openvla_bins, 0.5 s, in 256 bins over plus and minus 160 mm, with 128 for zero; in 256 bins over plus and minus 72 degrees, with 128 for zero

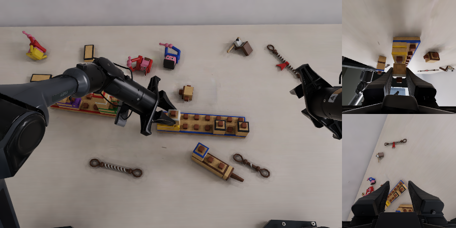R 297 -31 584, -3 -11 99, 54 84 11, 47. L -2 5 698, 70 41 58, 12 -87 48, 31. Camera 698, 0 -47 -88

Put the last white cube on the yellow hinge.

128 128 128 128 128 128 122 123 135 144 126 124 129 0
